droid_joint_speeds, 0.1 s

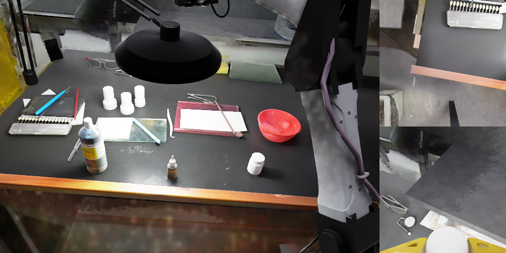R joints 18 127 129 -25 0 0, 611 -117 307, 88 28 -38, 31 -95 -1, 24. L joints 13 78 97 -84 6 13, 276 358 303, 45 0 -89, -1 -100 -1, 94. Camera -145 3 484, 75 -17 -63, -16 -98 8

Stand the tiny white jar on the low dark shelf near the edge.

[-0.24, 0.63, 0.32, 0.53, 0.01, -0.01, 0.86, 0.00, 0.00, 0.00, 0.00, 0.00, 0.00, 0.00]
